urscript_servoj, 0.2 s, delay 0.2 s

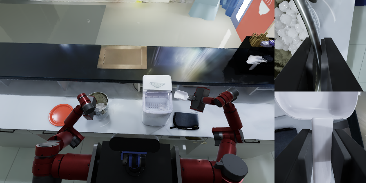R joints 159 -61 56 89 -127 97 -39, 484 -362 338, 55 24 -80, 82 -32 47, 16. L joints -118 -83 130 -115 -25 125 41, 410 340 201, 10 -2 -99, -99 4 -10, 4. Camera -92 -16 1285, 55 3 -84, 4 -100 -1
servoj([2.7801, -1.0704, 0.9750, 1.5540, -2.2083, 1.6913, -0.6827]) # right
rq_move(203) # right
servoj([-2.0603, -1.4451, 2.2710, -2.0100, -0.4377, 2.1854, 0.7086]) # left
rq_move(243) # left

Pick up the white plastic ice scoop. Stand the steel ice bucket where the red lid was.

servoj([2.8043, -1.3345, 0.9376, 1.5683, -2.3423, 1.7212, -0.5766]) # right
rq_move(255) # right
servoj([-2.1161, -1.3015, 2.1162, -1.8682, -0.5209, 2.0713, 0.9102]) # left
rq_move(255) # left
